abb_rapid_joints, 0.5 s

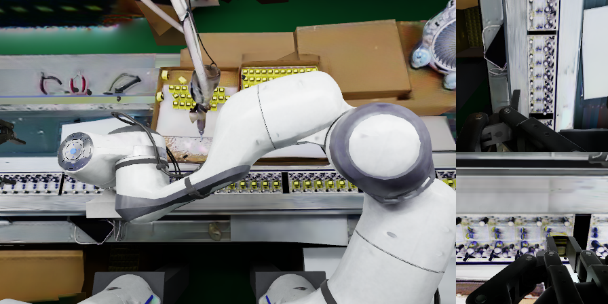R joints -20 67 77 -123 -77 113 98, 320 209 18, 1 1 -100, -1 100 1, 17. L joints -23 -39 51 -148 33 118 94, 338 433 201, 0 0 -100, 100 0 0, 88. Camera 191 -54 762, 29 1 -96, 0 -100 -1
T_ROB_R: MoveAbsJ [-19.7,66.8,77.4,-123.5,-77.0,113.1,97.5], vmax, fine, tool0;
T_ROB_R: g_MoveTo 17.3;
T_ROB_L: MoveAbsJ [-23.0,-38.6,51.0,-148.2,32.7,117.7,93.7], vmax, fine, tool0;
T_ROB_L: g_MoveTo 88.4;

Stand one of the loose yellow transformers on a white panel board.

T_ROB_R: MoveAbsJ [-18.0,67.2,76.6,-122.2,-77.0,113.3,97.7], vmax, fine, tool0;
T_ROB_R: g_MoveTo 0.2;
